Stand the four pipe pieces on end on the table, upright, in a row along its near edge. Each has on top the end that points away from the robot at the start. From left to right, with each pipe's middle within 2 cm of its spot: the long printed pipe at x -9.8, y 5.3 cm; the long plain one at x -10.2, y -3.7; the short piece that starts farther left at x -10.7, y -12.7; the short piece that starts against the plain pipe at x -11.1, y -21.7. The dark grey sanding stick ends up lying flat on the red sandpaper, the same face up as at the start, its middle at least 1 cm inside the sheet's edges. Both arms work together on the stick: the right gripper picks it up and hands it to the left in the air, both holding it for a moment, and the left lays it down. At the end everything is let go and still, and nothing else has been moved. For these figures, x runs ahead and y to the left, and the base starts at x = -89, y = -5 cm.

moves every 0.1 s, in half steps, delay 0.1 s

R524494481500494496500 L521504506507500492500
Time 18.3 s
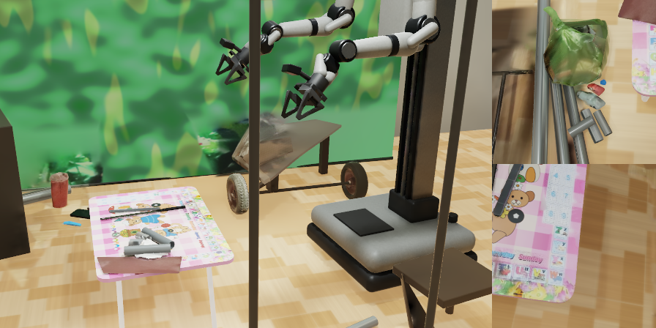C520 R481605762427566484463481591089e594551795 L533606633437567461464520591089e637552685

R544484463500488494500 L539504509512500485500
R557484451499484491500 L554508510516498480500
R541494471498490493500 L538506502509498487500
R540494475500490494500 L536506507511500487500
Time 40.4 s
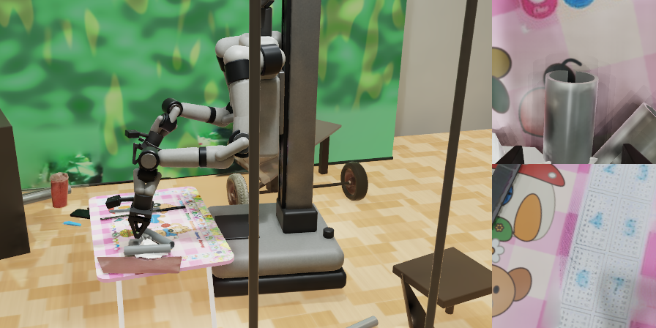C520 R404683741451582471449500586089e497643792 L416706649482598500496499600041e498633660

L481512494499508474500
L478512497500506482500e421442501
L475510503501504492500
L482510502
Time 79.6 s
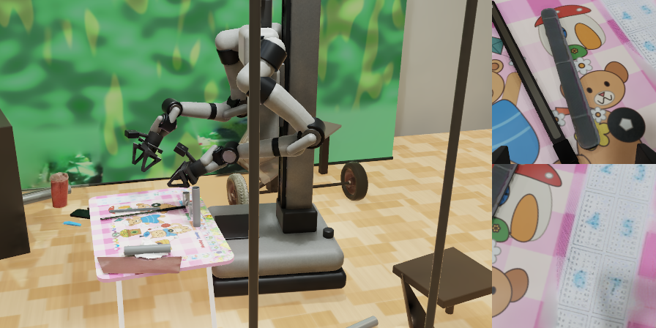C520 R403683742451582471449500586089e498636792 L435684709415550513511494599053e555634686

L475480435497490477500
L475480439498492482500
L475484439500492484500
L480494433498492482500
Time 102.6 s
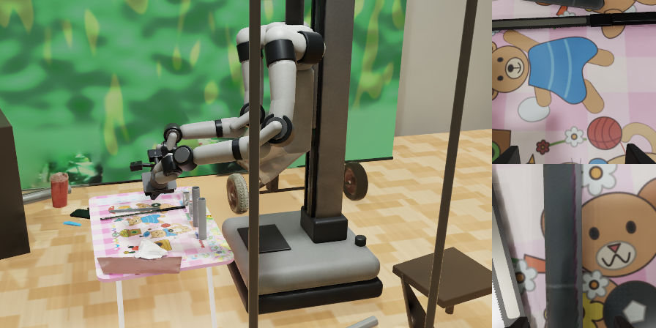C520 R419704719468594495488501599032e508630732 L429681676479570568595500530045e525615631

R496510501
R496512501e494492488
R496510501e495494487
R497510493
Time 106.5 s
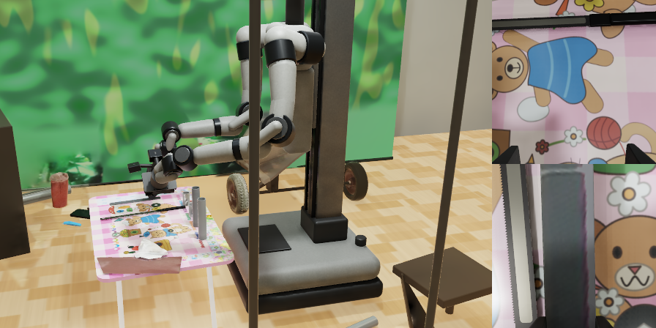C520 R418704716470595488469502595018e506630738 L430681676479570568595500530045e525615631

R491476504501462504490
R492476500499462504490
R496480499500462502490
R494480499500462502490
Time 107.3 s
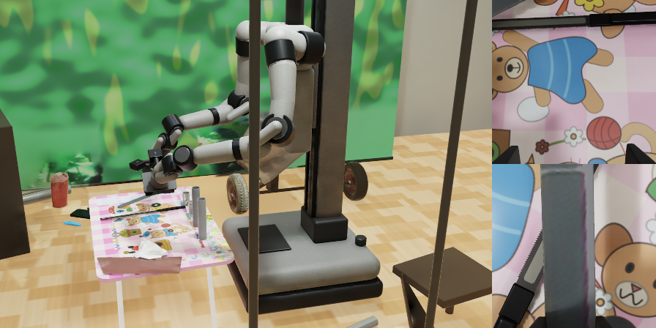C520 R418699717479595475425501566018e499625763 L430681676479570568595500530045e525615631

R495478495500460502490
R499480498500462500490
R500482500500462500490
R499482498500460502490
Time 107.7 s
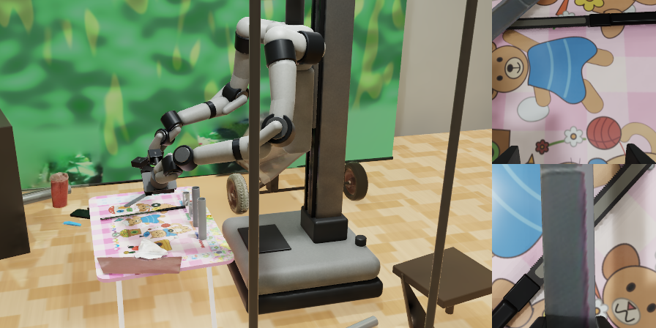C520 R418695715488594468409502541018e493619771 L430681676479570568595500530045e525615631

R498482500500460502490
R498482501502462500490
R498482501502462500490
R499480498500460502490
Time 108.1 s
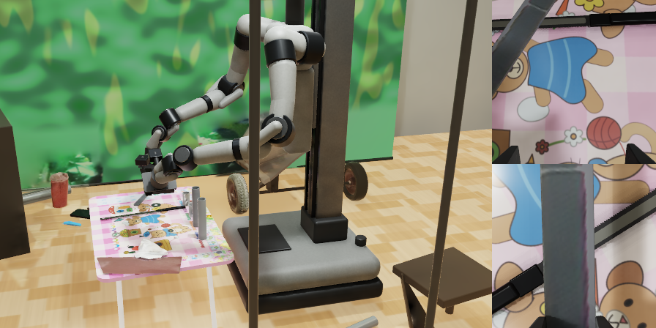C520 R418693714495594466402502519018e490614775 L430681676479570568595500530045e525615631

R500482498500462502490
R500484500502462500490
R502484499502460500490
R500482498500460502490
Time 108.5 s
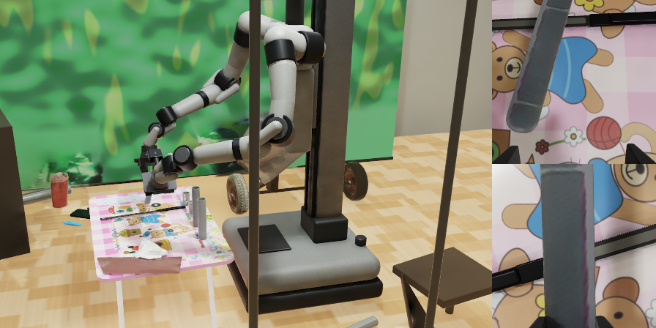C520 R419691714504594465400502492018e486609777 L430681676479570568595500530045e525615631

R500482498500462500490
R502490500502478500490
R501492496502492500490
R503496495
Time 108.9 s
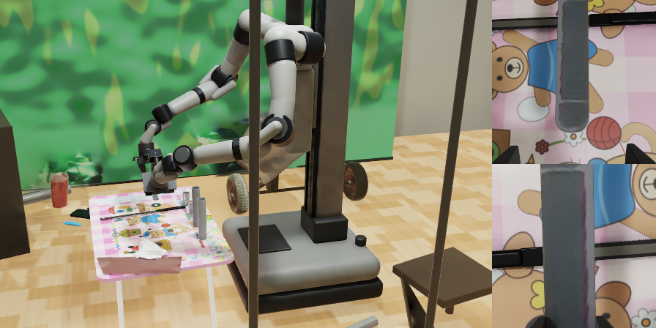C520 R419689714510594467404501473018e484606777 L430681676479570568595500530045e525615631

R501496494
R501494496
R501494496
R501496496
R500498498
hold
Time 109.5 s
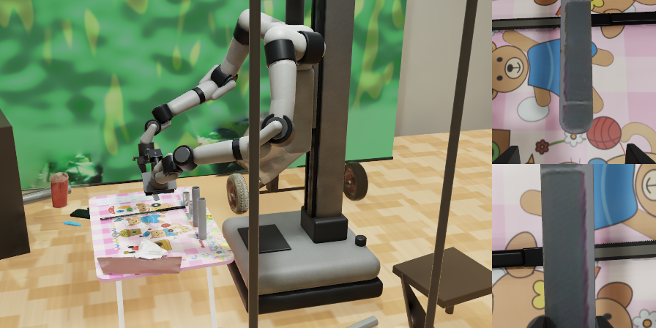C520 R419689714511594467404501473018e483606777 L430681676479570568595500530045e525615632

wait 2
L497512512
L495524523500502500500
L493528531
L493520531
L490510526
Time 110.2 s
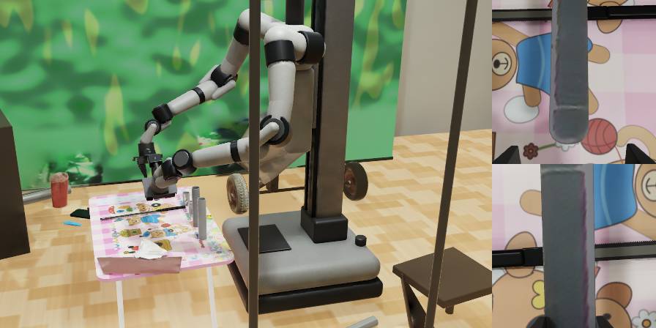C520 R419689714511594467404501472018e483606777 L430687679481571568595497530045e523616635

L492504517
L494502515
L494504515
L494506515
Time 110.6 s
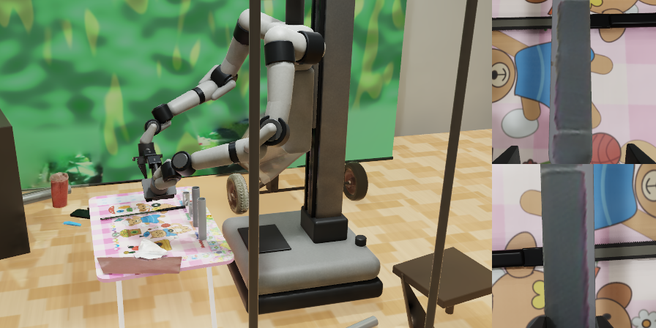C520 R419689714511594467404501472018e483606777 L429689682480571568595497530045e522617637

L494506517
L494506517499504504500
L494504515
L495498511499504504460
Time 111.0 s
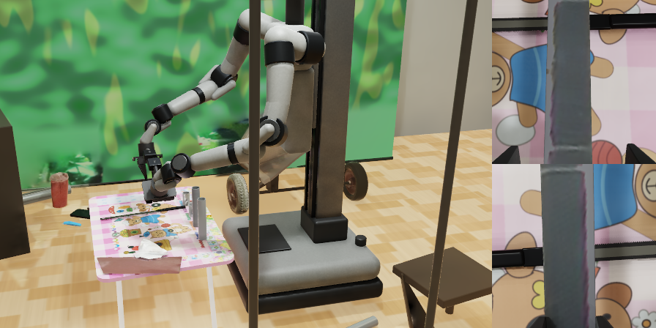C520 R419689714511594467404501472018e483606777 L429691684481571568595497530045e520618639

L496494507499502504460
L497494505499502504470
L499498504500502502483
L499496506501502502483
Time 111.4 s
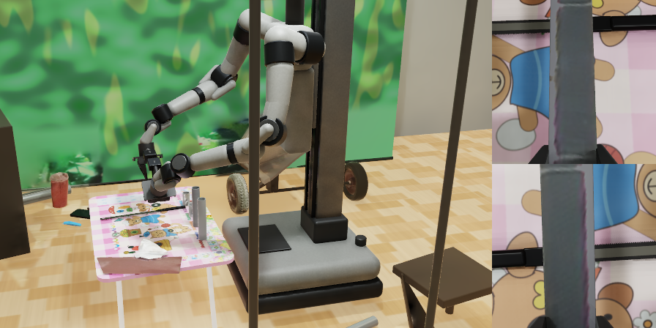C520 R419689714511594468404502472018e483606777 L428691684481571568595498530018e520618639

L499496504501502502483
L497494505
L497494505
L497496503
L497496503
L499496504
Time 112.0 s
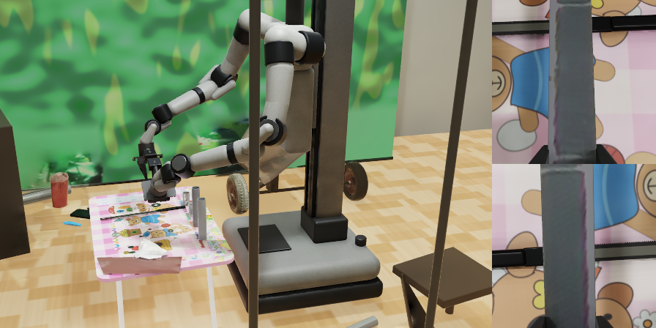C520 R419689714511594468404502472018e483606777 L428691684481571568596498529018e520618639

L500496502
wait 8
R500498498500500500526
R500498498500500500526
R500498498500500500522
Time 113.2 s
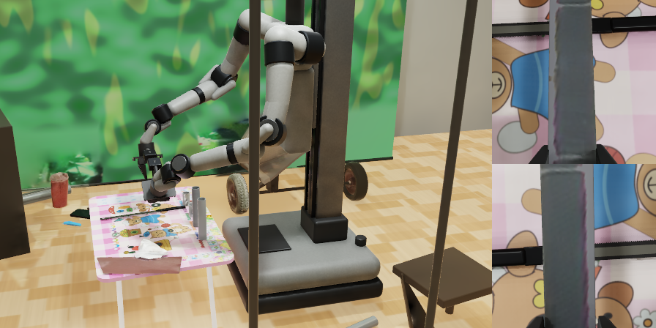C520 R419689715511594468404502472029e483606777 L428691685480571568596499529018e520618639

L501502496
L501502496
L501502496
L502502499
R496480518
R489460537
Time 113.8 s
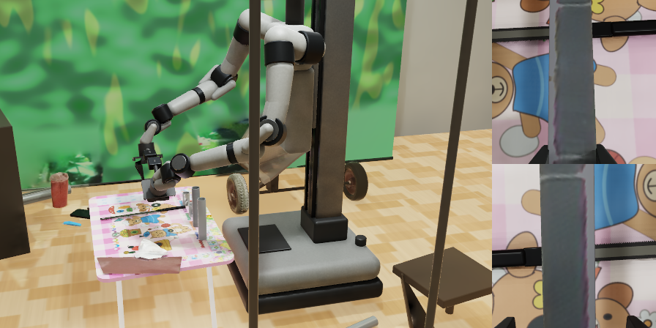C520 R419688714511594467404501472042e483605777 L428691685480570568596499529018e520618639

R484456552498506500500
R482462559498514500500
R485472554494524501500 L505506470498484500490
R487480548492530500500 L507510442498470500490
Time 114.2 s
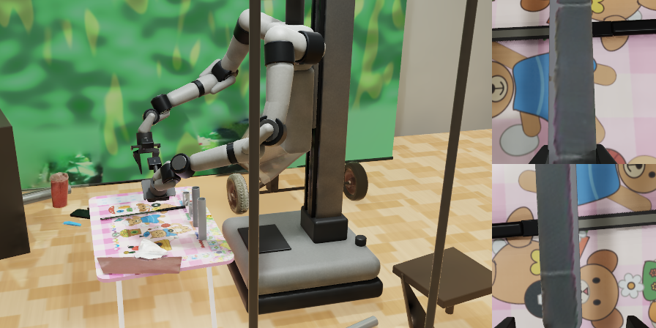C520 R415679720508593464403500476042e484602784 L427690684479570568595500530018e521618639

R493492550490534498500 L516520422499460496490
R495492548490536498500 L521524419499460496490
R491488547490536500500 L519520426499462496490
R489486549490536500500 L517518428499462496490
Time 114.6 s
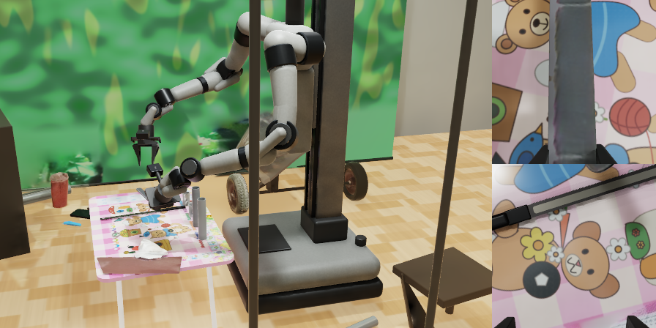C520 R413675729498589455400499503042e490602791 L429693669461571559584500555018e530620635

R491488549490536498500 L515516426499460496490
R491488547492534498500 L519516426499460498490
R497496530496520499500 L521518429500460498490
R503502515500506500500 L521520429501462496490
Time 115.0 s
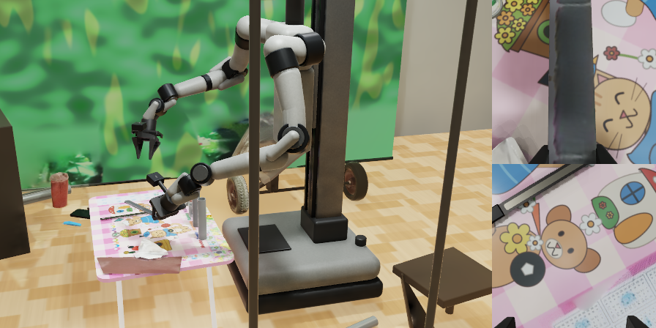C520 R410673736489586451402500522042e493602795 L431695656448571548568500573018e537622634

R503502505 L519520428499462496490
R501500504 L516516430499462496490
R499498506 L516514430501462496490
R499498506 L518516430501460496490
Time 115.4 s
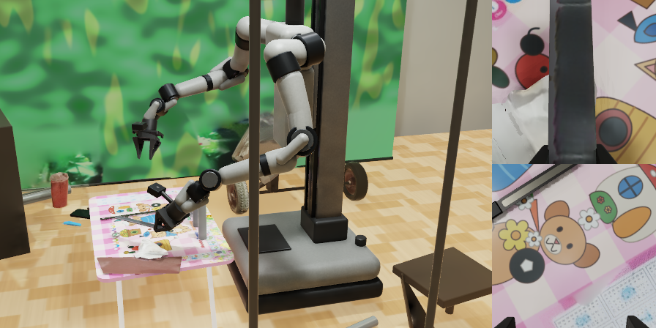C520 R411673737489586451403500523042e494602795 L434699639438572530544500590018e543625636

L517514434500460498490
L516514438502462499490
L516518438502464499490
L513520444501466496490
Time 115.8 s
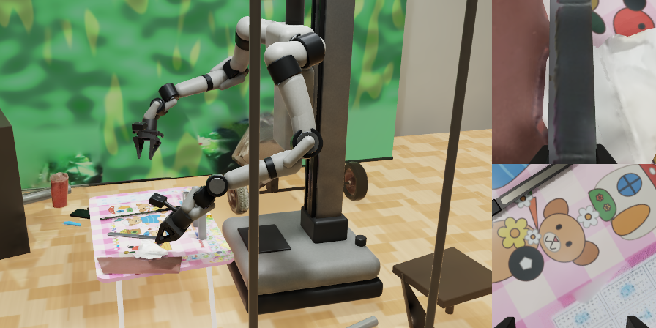C520 R411673737488586451403500523042e494602795 L436700627432572515522501598018e546627638

L512518466501478496490
L510526482503484497490
L508532483502484499490
L506526485502486499490
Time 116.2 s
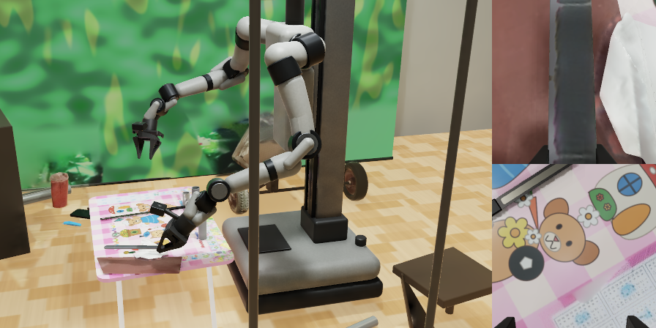C520 R411673737488586451403500524042e494602795 L438705620432574505507500600018e545628641

L496514493500492502490
L491508494499496504490
L491508494499496504490
L493508494
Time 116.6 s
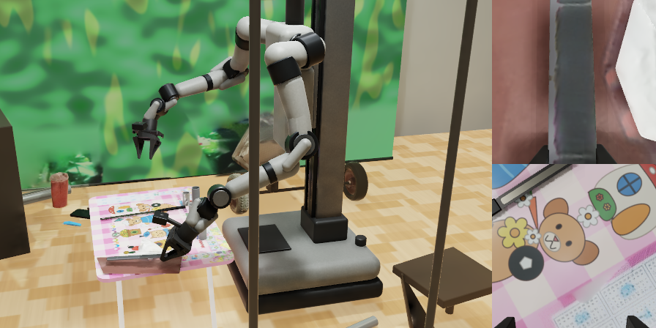C520 R411673737488586451403500524042e494602795 L440710620433575502501498600018e543629644

L493506494497496503490
L493506494
L493506494
L493500494
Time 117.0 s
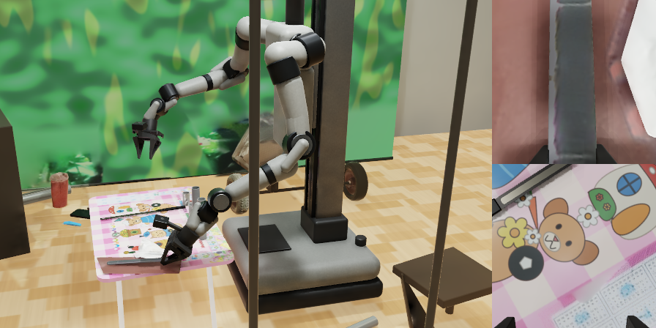C520 R411673737488586451403500524042e494602795 L440713620433574501499498600018e541630645

L493496494
L497496495
L497496495
L497496495
L497496495
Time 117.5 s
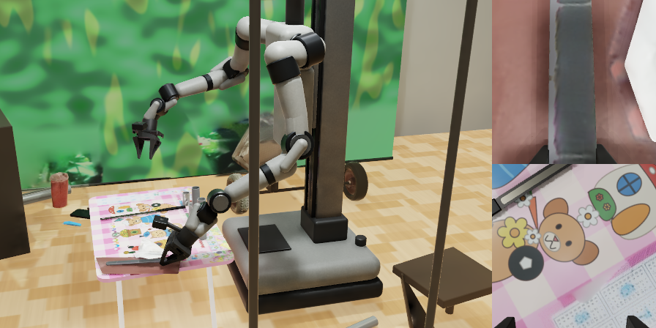C520 R411673737488586451403500524042e494602795 L439714619433574500499499600018e540630645

L499496498
L499496498
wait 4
L498498500500498500521
L500498500500498500521
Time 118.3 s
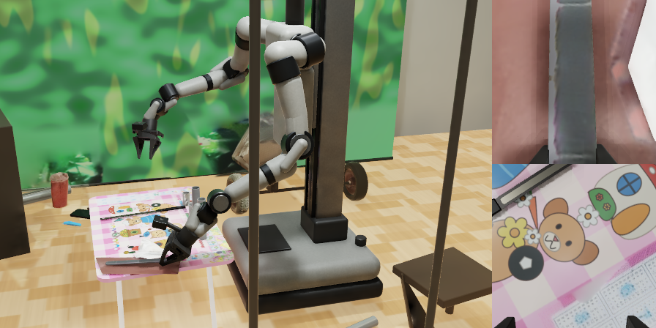C520 R411673737488586451403500524042e494602795 L439713619432574500499499600018e540630645

L500498502500500500518
hold
hold
hold
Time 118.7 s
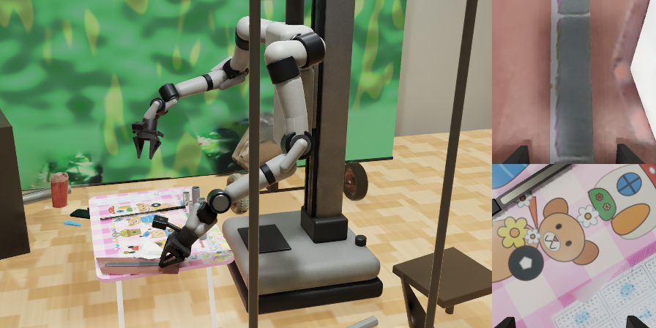C520 R411673737488586451403500524042e494602795 L439713619432574499499500600037e541630645

hold
L506478501
L512456501
L519444498
L528448496501498494500
L529440499501498494500
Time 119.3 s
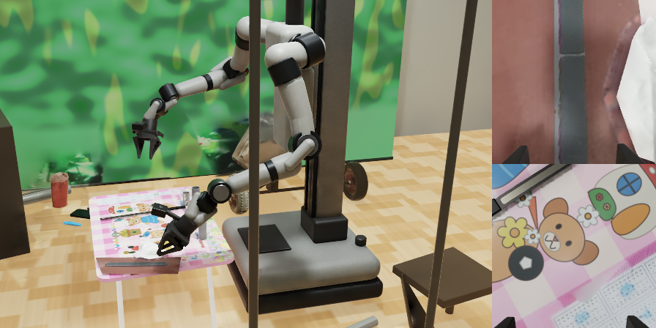C520 R411673737488586451403500524042e494602795 L438702619430572499500500600037e546630643

L525428500
L523420499
L523420499
L518456502
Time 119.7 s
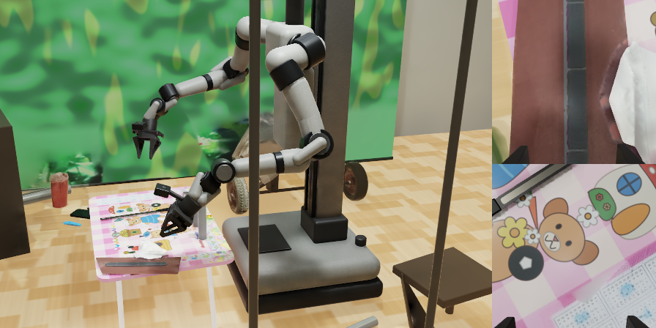C520 R411673737488586451403500524042e494602795 L441684618430572499499501600037e554628640

L514492503
L514514503503498495500
L512512503503498495500
L510510502
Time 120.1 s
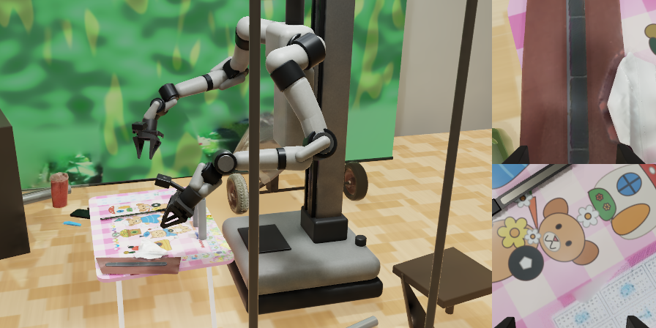C520 R411673737488586451403500524042e494602795 L442681618430571499499501600037e556628639

L510510502
L508506502
L506504501
hold
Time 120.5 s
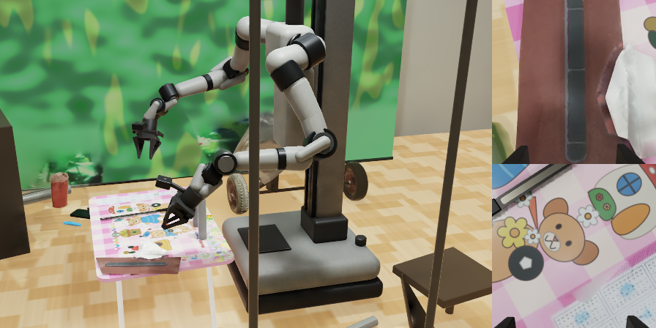C520 R411673737488586451403500524042e494602795 L443682618431573499499500600037e556628639

hold
hold
hold
hold
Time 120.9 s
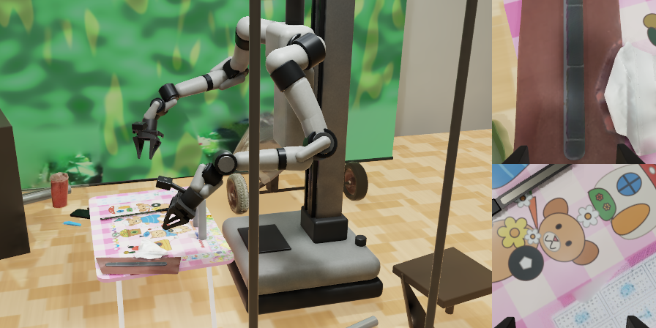C520 R411673737488586451403500524042e494602795 L443682618431573499499500600037e556628639

hold
hold
hold
hold
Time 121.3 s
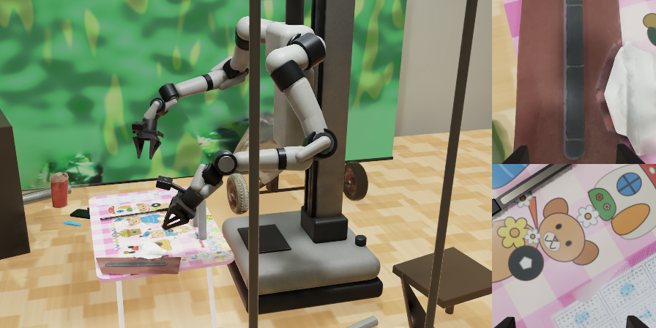C520 R411673737488586451403500524042e494602795 L443682618431573499498500600037e556628639

hold
hold
hold
hold
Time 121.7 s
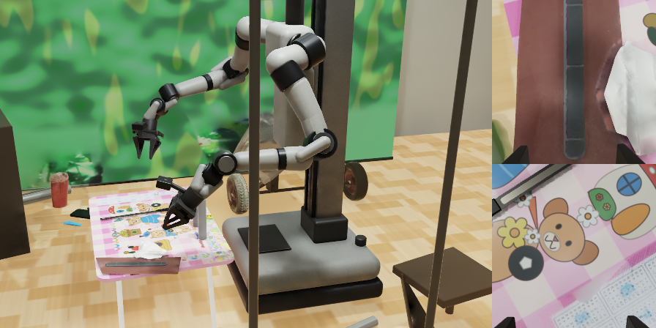C520 R411673737488586451403500524042e494602795 L443683618431573499498500600037e556628639

done
